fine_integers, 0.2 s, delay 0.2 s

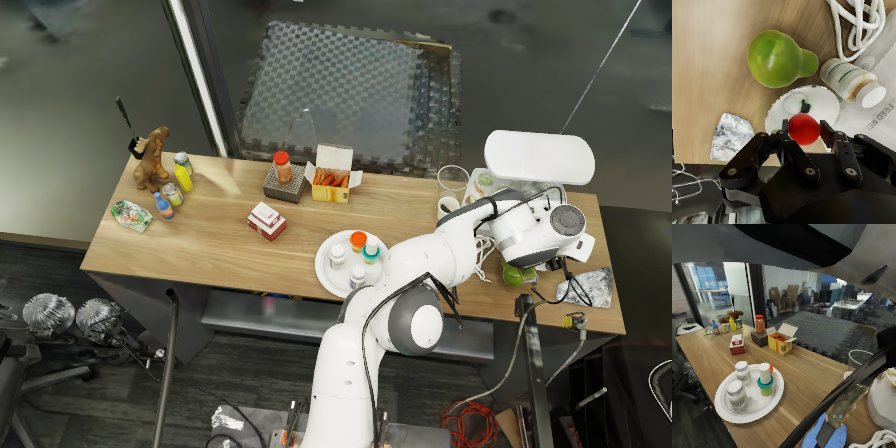R 677 -474 80, 31 -20 -93, 89 41 21, 45. Camera 5 -3 1198, 52 7 -85, 14 -99 0
67708,-47445,8002,15265,22965,55,4450

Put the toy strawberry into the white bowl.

68855,-47956,6405,15376,22513,-41,459
